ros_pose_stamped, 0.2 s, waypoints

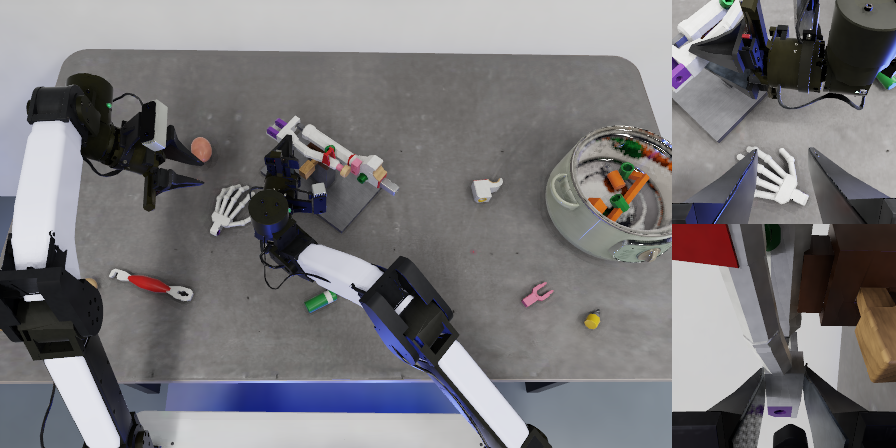R 536 80 143, 99 -13 0, 0 0 -100, 22. L 425 219 218, 13 -69 -71, -99 -8 -10, 31. Camera -1 4 928, 43 -2 -90, 0 -100 2
right_pose: {position: {x: 0.5357, y: 0.0795, z: 0.1428}, orientation: {x: -0.466, y: 0.532, z: -0.532, w: 0.466}}
right_gripper: {position: 0.0220}
left_pose: {position: {x: 0.4253, y: 0.2195, z: 0.2182}, orientation: {x: 0.665, y: -0.641, z: 0.310, w: 0.223}}
left_gripper: {position: 0.0314}

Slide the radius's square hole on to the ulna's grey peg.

right_pose: {position: {x: 0.5356, y: 0.0854, z: 0.1418}, orientation: {x: -0.474, y: 0.524, z: -0.525, w: 0.474}}
right_gripper: {position: 0.0000}
left_pose: {position: {x: 0.4253, y: 0.2195, z: 0.2183}, orientation: {x: 0.665, y: -0.641, z: 0.310, w: 0.223}}
left_gripper: {position: 0.0320}
